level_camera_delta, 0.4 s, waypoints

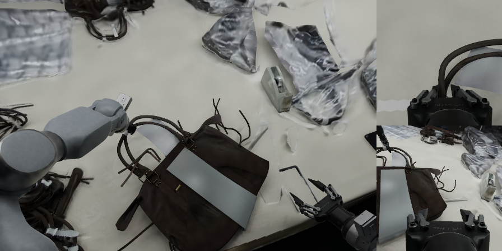R 342 780 292, -36 52 77, 82 -22 53, 70. L -234 911 586, 2 91 42, 91 16 -39, 25. Camera 1008, 0 83 55, 100 0 0

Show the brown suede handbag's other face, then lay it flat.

R483401548533474468499 L530368521520510519475
